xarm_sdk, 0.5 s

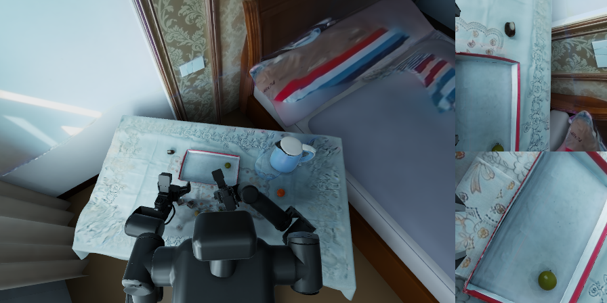R 321 20 91, 39 16 -91, 38 -93 0, 41. L 350 223 199, 78 -13 -62, -16 -99 1, 107. Camera 24 -17 1221, 42 0 -91, -1 -100 -1
right.set_servo_cartesian([320.8, 20.4, 91.4, -179.9, -24.8, 22.0])
right.set_gripper_position(324)
left.set_servo_cartesian([350.1, 223.3, 198.8, 179.0, -51.9, -8.2])
left.set_gripper_position(850)

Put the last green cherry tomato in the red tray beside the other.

right.set_servo_cartesian([171.6, 47.4, 90.0, -180.2, -20.5, 48.4])
right.set_gripper_position(327)
